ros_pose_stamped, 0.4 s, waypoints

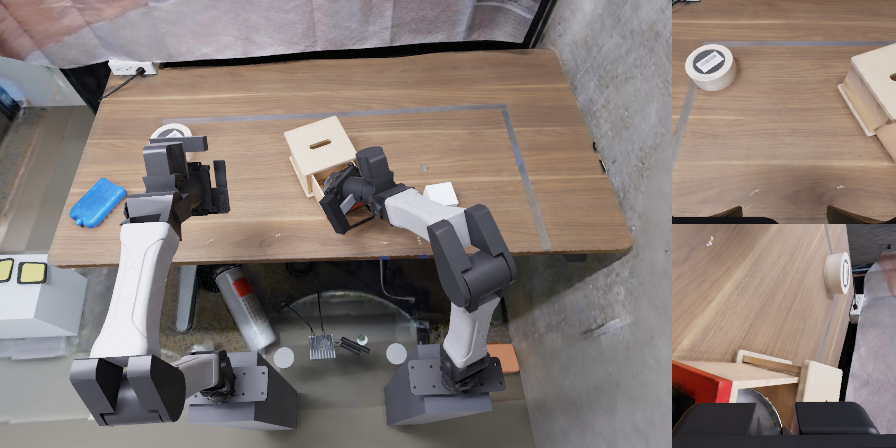R 464 -10 109, 47 70 -54, 40 37 84, 2. L 332 257 219, 70 1 -71, 0 -100 0, 73. Camera -111 -8 938, 47 0 -88, -4 -100 -2
right_pose: {position: {x: 0.4644, y: -0.0103, z: 0.1090}, orientation: {x: 0.309, y: 0.820, z: 0.469, w: 0.111}}
right_gripper: {position: 0.0017}
left_pose: {position: {x: 0.3325, y: 0.2568, z: 0.2195}, orientation: {x: -0.925, y: -0.001, z: -0.380, w: 0.002}}
left_gripper: {position: 0.0732}

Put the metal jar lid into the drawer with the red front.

right_pose: {position: {x: 0.4656, y: -0.0102, z: 0.1098}, orientation: {x: 0.311, y: 0.817, z: 0.473, w: 0.112}}
right_gripper: {position: 0.0000}
left_pose: {position: {x: 0.3324, y: 0.2568, z: 0.2194}, orientation: {x: -0.925, y: -0.001, z: -0.379, w: 0.002}}
